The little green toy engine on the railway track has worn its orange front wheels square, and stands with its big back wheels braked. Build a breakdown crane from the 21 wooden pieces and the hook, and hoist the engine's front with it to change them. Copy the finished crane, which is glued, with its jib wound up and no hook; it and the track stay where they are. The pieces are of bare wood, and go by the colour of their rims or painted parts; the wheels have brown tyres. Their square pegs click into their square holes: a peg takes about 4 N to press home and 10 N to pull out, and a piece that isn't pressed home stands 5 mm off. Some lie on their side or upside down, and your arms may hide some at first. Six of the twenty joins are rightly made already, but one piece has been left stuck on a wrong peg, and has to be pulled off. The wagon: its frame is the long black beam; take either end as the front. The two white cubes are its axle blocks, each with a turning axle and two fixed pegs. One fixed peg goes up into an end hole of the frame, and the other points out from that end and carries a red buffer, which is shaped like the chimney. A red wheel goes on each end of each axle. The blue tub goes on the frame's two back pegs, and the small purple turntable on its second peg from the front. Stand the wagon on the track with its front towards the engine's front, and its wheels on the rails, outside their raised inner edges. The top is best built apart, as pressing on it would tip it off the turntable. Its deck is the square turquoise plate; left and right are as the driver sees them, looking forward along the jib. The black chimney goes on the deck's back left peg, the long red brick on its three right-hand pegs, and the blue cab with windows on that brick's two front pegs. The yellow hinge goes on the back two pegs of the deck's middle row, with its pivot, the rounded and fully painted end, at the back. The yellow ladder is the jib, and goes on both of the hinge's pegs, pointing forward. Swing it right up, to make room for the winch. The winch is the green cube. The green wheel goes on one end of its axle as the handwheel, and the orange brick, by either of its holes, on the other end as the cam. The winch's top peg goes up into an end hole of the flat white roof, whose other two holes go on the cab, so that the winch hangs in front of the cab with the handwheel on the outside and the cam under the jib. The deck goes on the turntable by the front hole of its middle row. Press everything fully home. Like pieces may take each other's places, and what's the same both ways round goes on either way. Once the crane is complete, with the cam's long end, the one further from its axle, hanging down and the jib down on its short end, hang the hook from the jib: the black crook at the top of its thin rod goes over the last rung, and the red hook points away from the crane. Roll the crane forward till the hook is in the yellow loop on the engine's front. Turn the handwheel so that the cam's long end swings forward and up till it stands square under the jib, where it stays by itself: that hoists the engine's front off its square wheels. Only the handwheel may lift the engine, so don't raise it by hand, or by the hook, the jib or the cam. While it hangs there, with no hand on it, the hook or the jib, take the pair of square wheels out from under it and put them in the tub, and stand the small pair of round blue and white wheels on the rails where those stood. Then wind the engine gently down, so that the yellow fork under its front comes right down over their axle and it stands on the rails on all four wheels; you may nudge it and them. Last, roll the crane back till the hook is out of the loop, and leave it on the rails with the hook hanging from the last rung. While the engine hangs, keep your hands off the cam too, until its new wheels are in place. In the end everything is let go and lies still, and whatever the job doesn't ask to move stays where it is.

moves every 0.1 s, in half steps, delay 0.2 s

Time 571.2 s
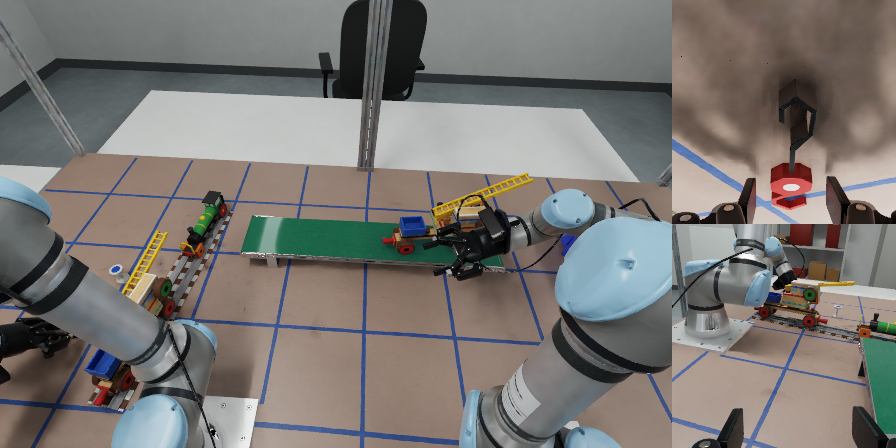C548 R554673371406531484481493598072 L327724351532576556413500550051

L502504504500500500460
L502502502500500500460
hold
L500500502500500500460
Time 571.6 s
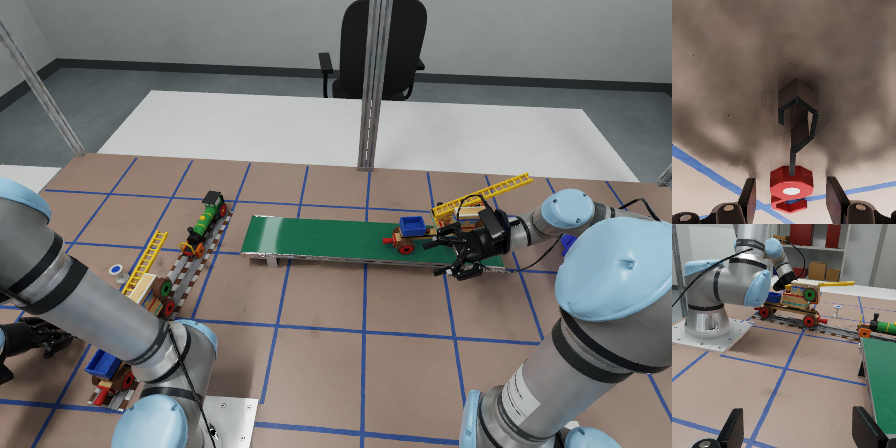C548 R554673371406531484481493598072 L327725352532576556413500550046

L500500500500500500471
L500500500500500500471
L500500500500500500471
hold
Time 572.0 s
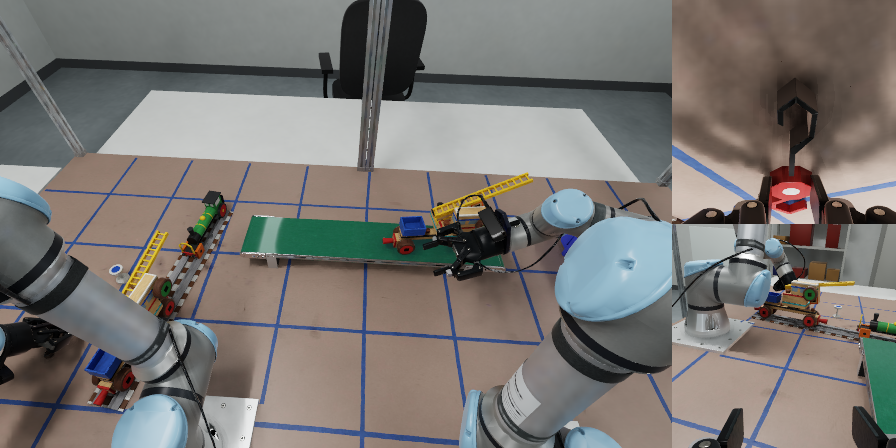C548 R554673371406531484481493598072 L327725352532576556413500550029

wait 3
L500496500
L500490500
L500478500
L500466500
L498468500
L496462500
L496460500
